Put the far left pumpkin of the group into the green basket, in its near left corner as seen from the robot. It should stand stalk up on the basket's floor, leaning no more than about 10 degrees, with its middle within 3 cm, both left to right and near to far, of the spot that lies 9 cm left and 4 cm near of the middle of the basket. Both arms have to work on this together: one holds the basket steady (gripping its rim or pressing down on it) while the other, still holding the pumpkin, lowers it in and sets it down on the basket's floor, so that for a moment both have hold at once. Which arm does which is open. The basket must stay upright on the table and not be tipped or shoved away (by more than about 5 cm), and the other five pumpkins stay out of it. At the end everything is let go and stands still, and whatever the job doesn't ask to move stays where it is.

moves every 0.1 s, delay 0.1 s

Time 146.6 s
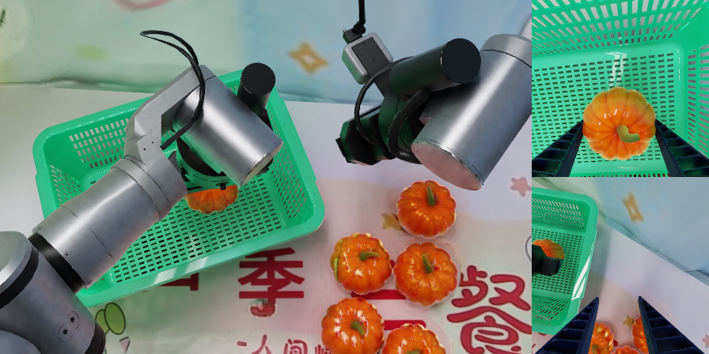C566 R531678345475587543587500550051e594622274 L480710339487597521597508524084e451626276

R480503498503504505500 L487473492500484499490
R465505494503506508500 L479483488500480500490
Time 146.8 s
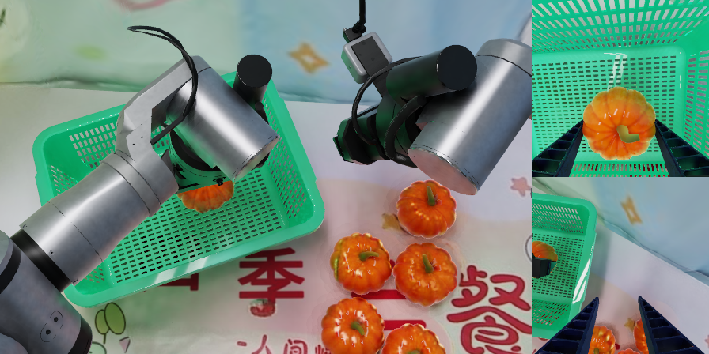C566 R529678345475585546588501547051e594623274 L477705338486597520594507533084e448625276

R459505495504509509500 L474493484500476500490
R460515493505509510500 L470498482500475500490
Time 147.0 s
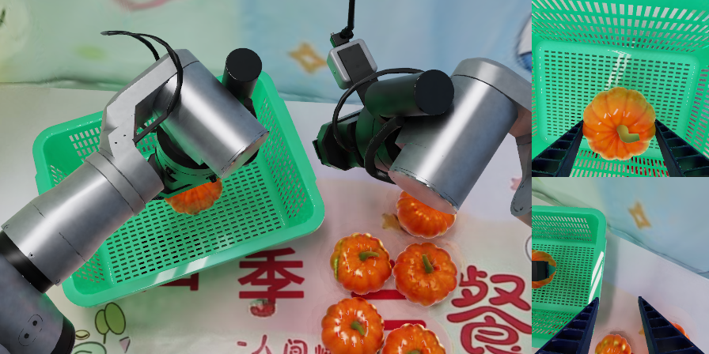C566 R522679344472582550591506541051e591627273 L472702335482597517587507548084e444626275

R468524494505509510500 L471499483501475499490
R483533494502505505500 L472499482500475499490
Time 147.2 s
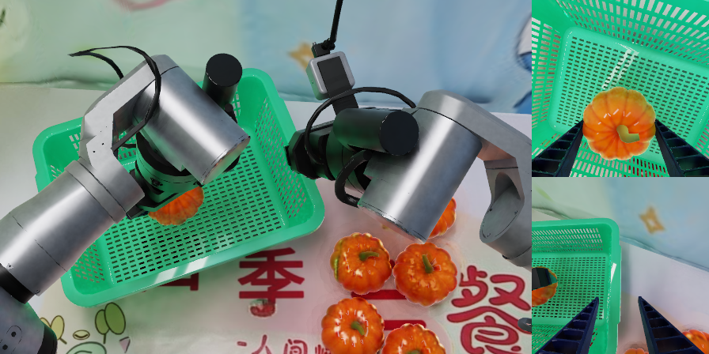C566 R514682343470578556593511535051e587631270 L466702331479597514576507564084e440627273

R494534497501501502500 L471499482500475500490
R501529499 L474499485500478500490
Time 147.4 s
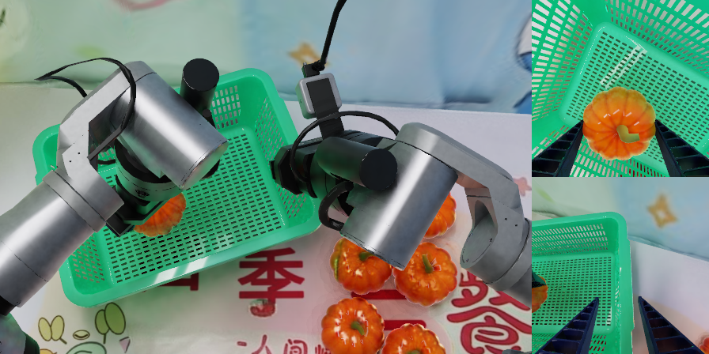C566 R511688343469576558594514533051e585635267 L460702327477597509562507578084e436628271

R501523498e494511491 L476500486500480499490
R500511499499500500460e494507495 L482499489500487499490e482494495
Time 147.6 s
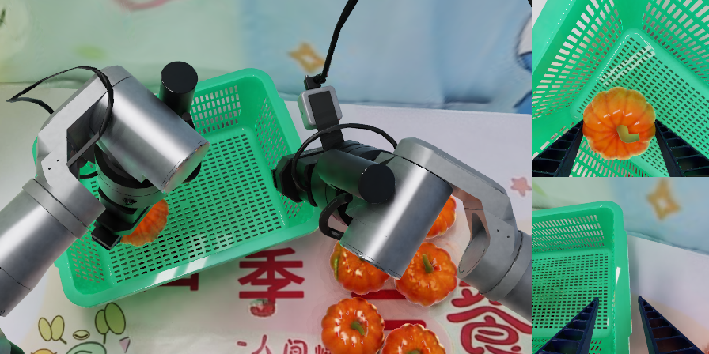C566 R511693342469575558594514532051e585638265 L454702324476597506549507587084e432629269

R500504499499501500460 L487499492500495500490e483491497
R499500501500500500464 L494498498
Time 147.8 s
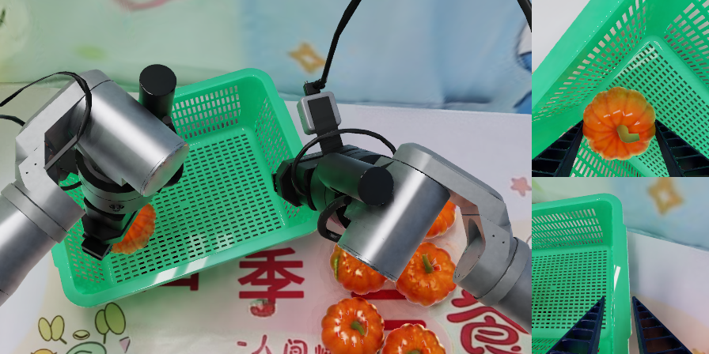C566 R512695342469576557594514532027e584639264 L450702321476597503542507591084e429628267

R499501500500500500483 L500499499
R500501500500500500485 L501510500
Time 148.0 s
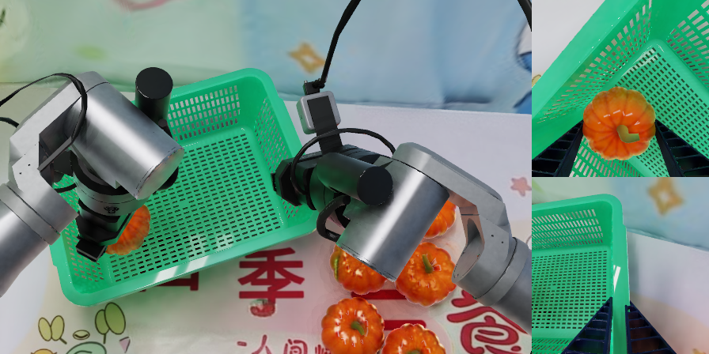C566 R511695342469576557594514532016e584639264 L449702321476597504542507591084e428627267

R500501500500500500485 L500521500
R500501500500500499485 L500522497
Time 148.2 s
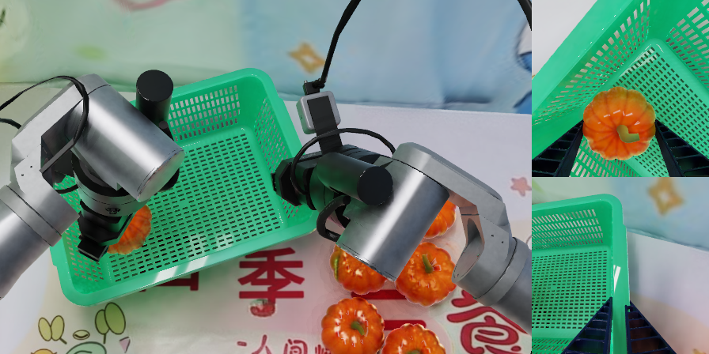C566 R511695342469576557594514532016e584639264 L450705322476597504542506591084e428628267

L500518498
L500509499
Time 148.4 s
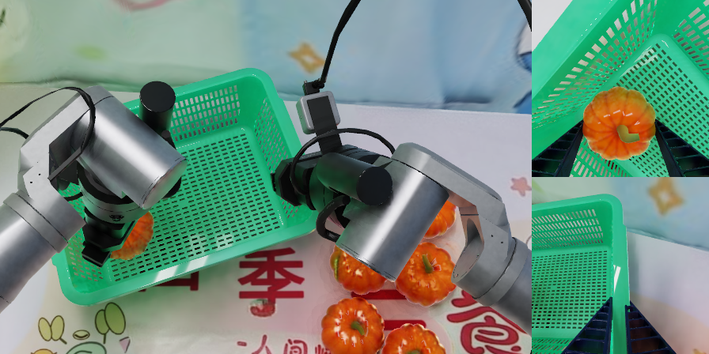C566 R511695342469576557594514532016e584639264 L450709321476597504542507591084e429629266

L500503499
hold
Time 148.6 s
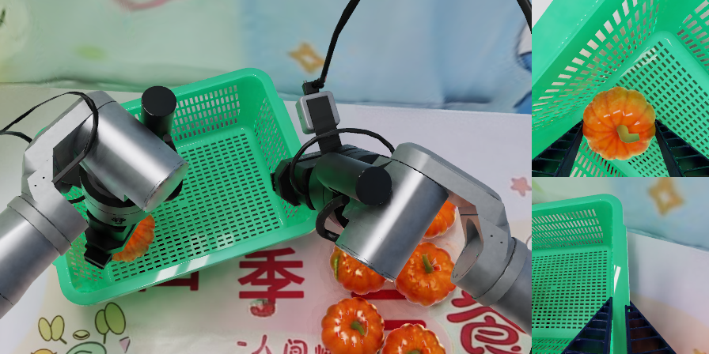C566 R511695342469576558594514532016e584639264 L449710321476597504542507591084e430630266

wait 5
L499501501
L497502502
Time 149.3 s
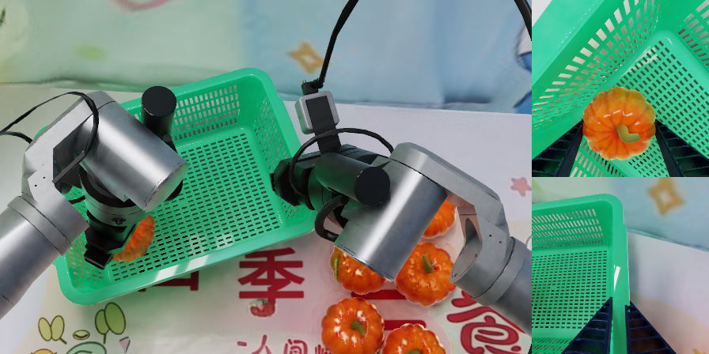C566 R511695342469576558594514532016e583639264 L449711321476597504542507591084e430630266

L498504501
L500505500
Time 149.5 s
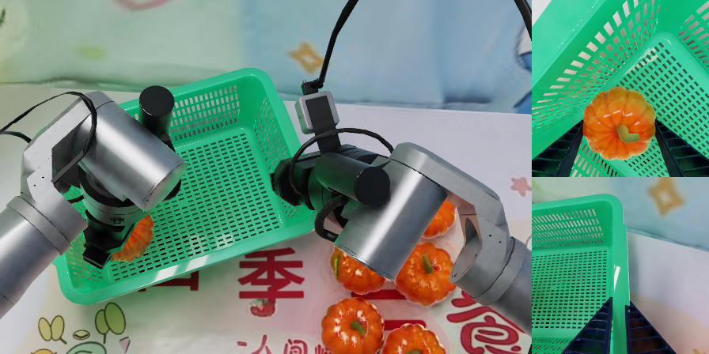C566 R511695342469576558594514532016e583639264 L449711321476597504542507591084e430630266

L500504499
L499503498
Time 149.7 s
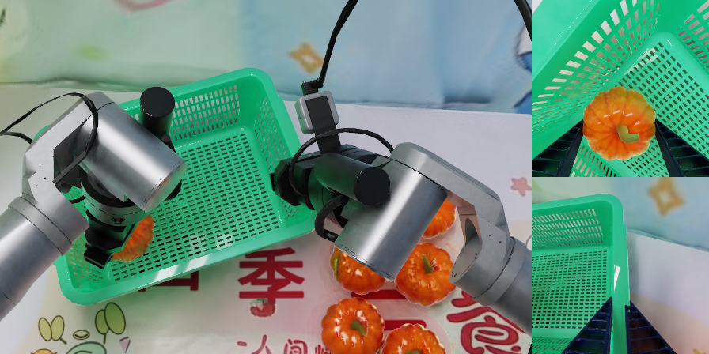C566 R511695342469576558594514532016e583639264 L449712322476597504542507591084e430630266

L499504498
L499504498
L499503498500500500515e497496502
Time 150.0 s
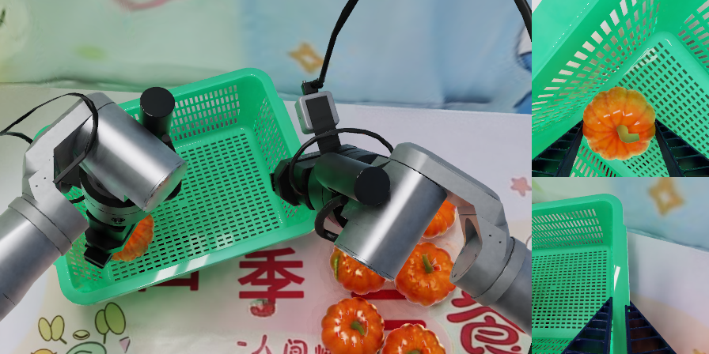C566 R511695342469576558594514532016e583639264 L449712322476597504542507591084e430630266

L500503498500500500515e497495502
R500500500500500500535 L499500498500500500511
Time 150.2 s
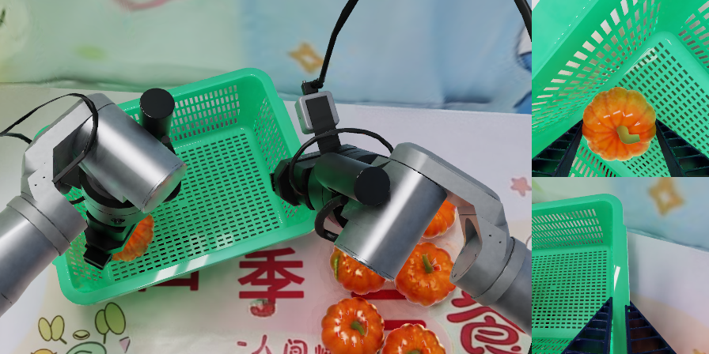C566 R511695342469576558594514532016e583639264 L449713321476597504542507591091e430629266

R500500500500500500535 L499494501
R499494500500499501526 L500483501
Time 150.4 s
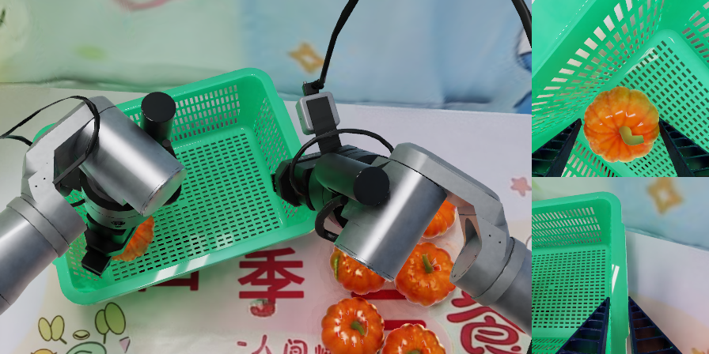C566 R512696342470576557594513532033e583639264 L449712321476597504542507591097e429629267

R499489499500499501507 L501473501
R500480499 L501460503
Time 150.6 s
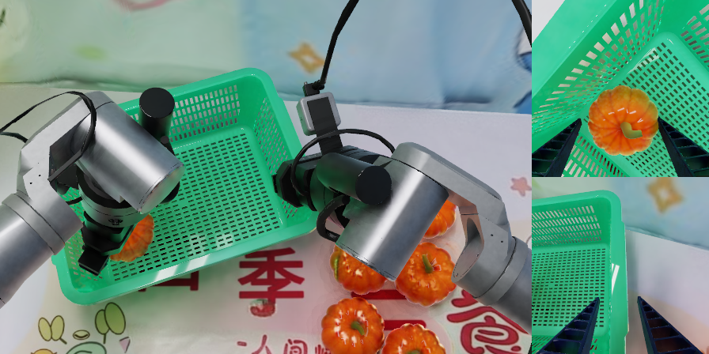C566 R512695342470577557594513532049e584639265 L449709320476597503542507591097e428627267

R499473498 L501452502
R499471499 L501454504
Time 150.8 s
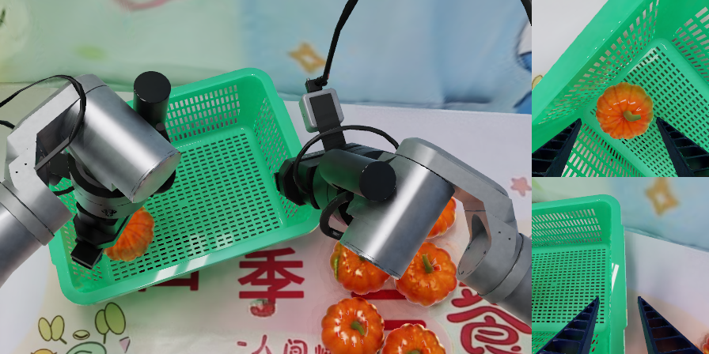C566 R513692341470577556594513532050e585638265 L449700320476597503542508591097e426624268

R498473498 L501460503e490473509
R498479499 L500470502e491473509
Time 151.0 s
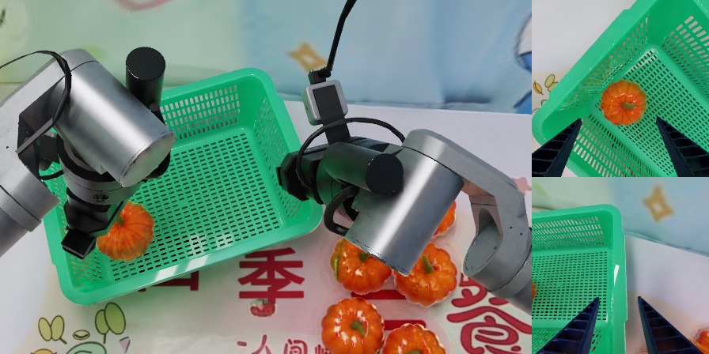C566 R513687340470577557594513532050e586636266 L449691321476597503541507591097e424620269

R498484499 L498477503
R498491500 L500489500
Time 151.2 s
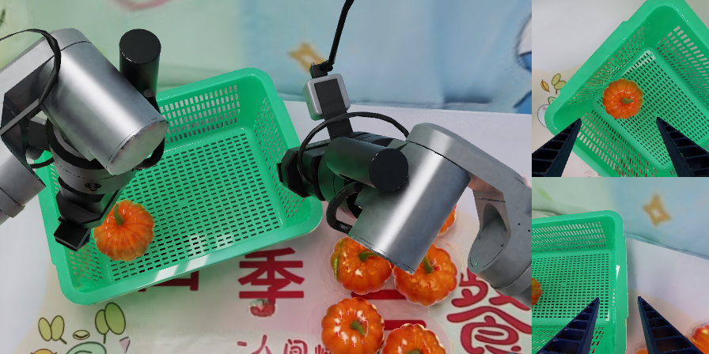C566 R513683340470577557594513532050e586636267 L449685321476597504542507591097e422615271

R497495501 L500496501
R498497500
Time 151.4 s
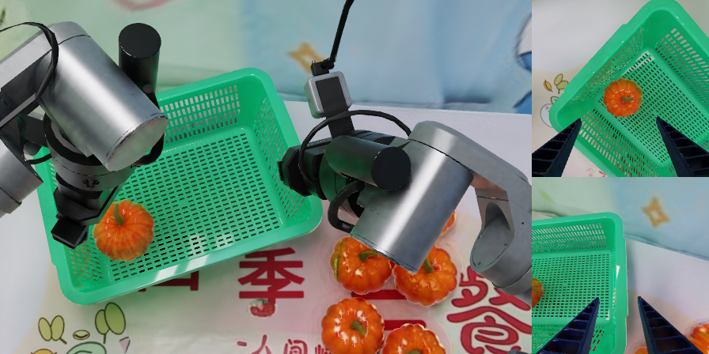C566 R513682340470577557594513532050e587635267 L449684321476597504542507591097e422614271

R498497500
R498497500
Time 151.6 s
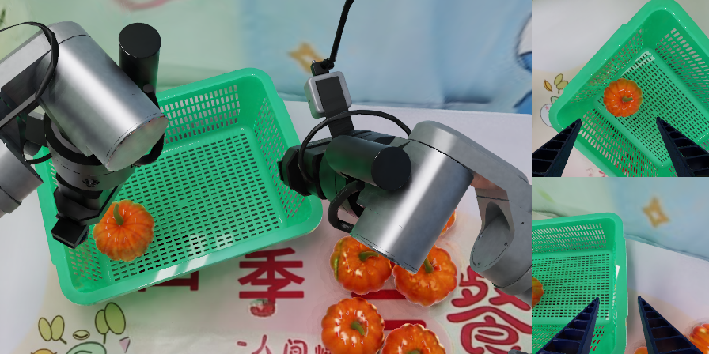C566 R513682340470577557594513532050e587635267 L449684321476597504542507591097e422614271

R497497500
R497497500
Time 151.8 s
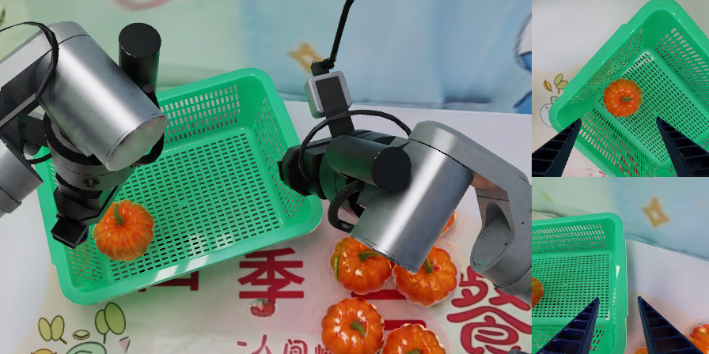C566 R513682340470576557594513532050e587635267 L449684321476597504542506591097e422614271

R498498501
R498498501
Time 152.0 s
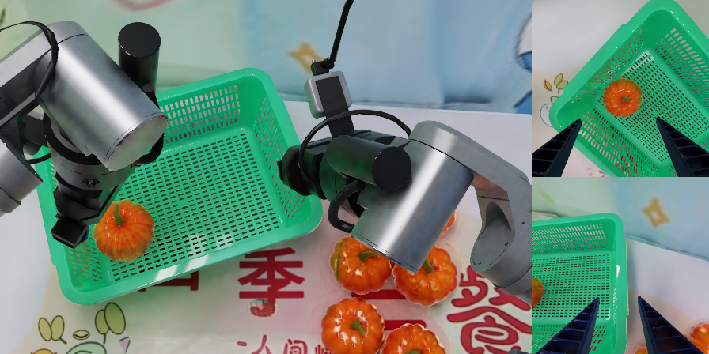C566 R513682340470576557594513532050e587635267 L449684321476597504542506591097e422614271

R498498500
R498498500
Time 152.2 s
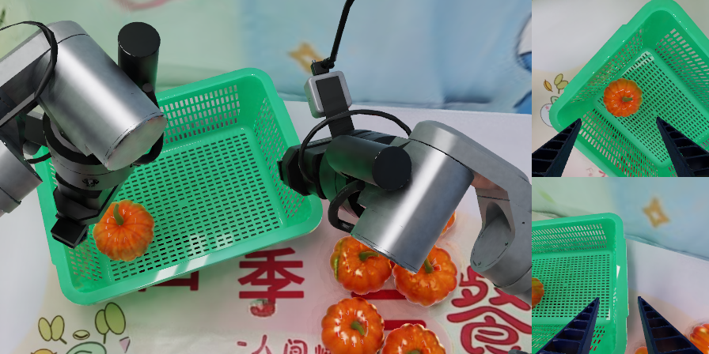C566 R513682340470576557594513532050e587635267 L449683321476597504542506591097e422614271

R498498501
R498498501
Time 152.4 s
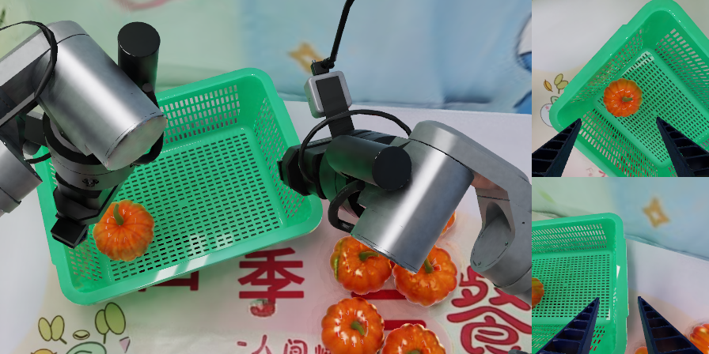C566 R513682340470576557594513532050e587635267 L449683321476597504542506591097e422614271

R498498500
R498498500
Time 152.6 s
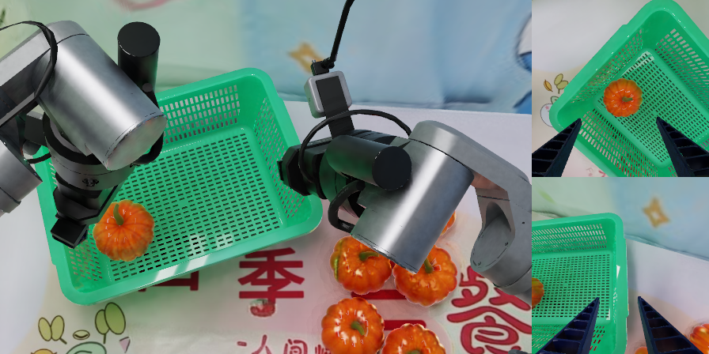C566 R513682340470576557594513532050e587635267 L449683321476597504542506591097e422614271

R498498500
R498498501
R498498501
R498498500
R499498500
R499498500
R499499500
done
